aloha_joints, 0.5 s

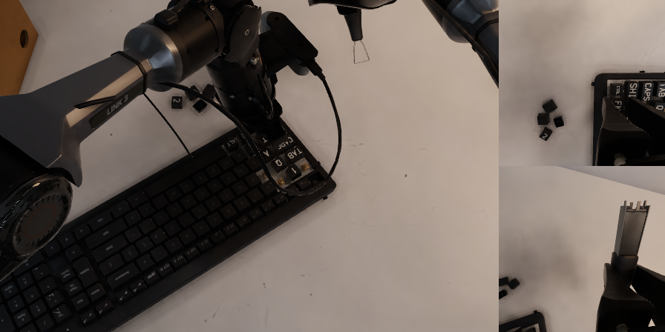R joints 22 130 -118 2 45 0, 562 -85 110, 54 19 -82, 34 -94 0, 24. L joints -36 127 -104 -3 60 24, 407 25 40, 11 -15 -98, -81 -59 0, 23. Camera 21 -1 674, 45 4 -89, 6 -100 -2
[-0.626, 2.210, -1.814, -0.053, 1.044, 0.415, 0.23, 0.376, 2.266, -2.064, 0.035, 0.782, 0.002, 0.24]

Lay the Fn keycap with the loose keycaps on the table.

[-0.630, 2.212, -1.817, -0.051, 1.051, 0.408, 0.12, 0.376, 2.266, -2.064, 0.035, 0.782, 0.002, 0.00]
